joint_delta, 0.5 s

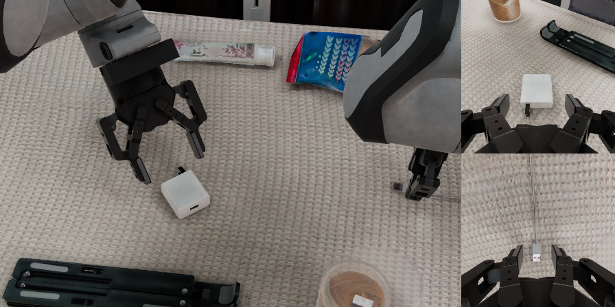R joints 0 18 0 -140 5 158 48, 485 -248 40, 0 4 -100, -99 12 0, 38. L joints -11 39 5 -106 -34 103 112, 467 81 46, -58 -44 -69, -60 80 0, 72. Camera -92 -59 868, 58 6 -81, 11 -99 0

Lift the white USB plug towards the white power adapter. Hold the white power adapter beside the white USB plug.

R499515502504501511499490 L496501494483492523503496
